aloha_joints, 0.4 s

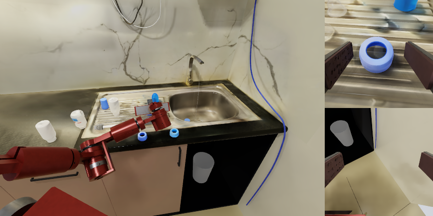R joints 79 -103 -67 -121 13 63 -30, 415 -361 -113, 74 -2 -67, -1 -100 2, 94. L joints -134 -93 135 -66 22 88 -75, 735 374 22, 65 46 -61, 58 -81 1, 65. Torso joints 589. Base. Head 23 34. Camera 101 21 529, 76 33 -56, 39 -92 -1
[-2.345, -1.625, 2.358, -1.160, 0.391, 1.529, -1.302, 0.69, 1.386, -1.801, -1.172, -2.111, 0.227, 1.096, -0.518, 1.00, 0.589, 0.000, 0.000, 0.000, 0.398, 0.598]

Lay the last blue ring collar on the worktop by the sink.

[-2.346, -1.627, 2.357, -1.142, 0.394, 1.525, -1.310, 0.25, 1.386, -1.801, -1.172, -2.111, 0.227, 1.096, -0.518, 1.00, 0.589, 0.000, 0.000, 0.000, 0.397, 0.597]
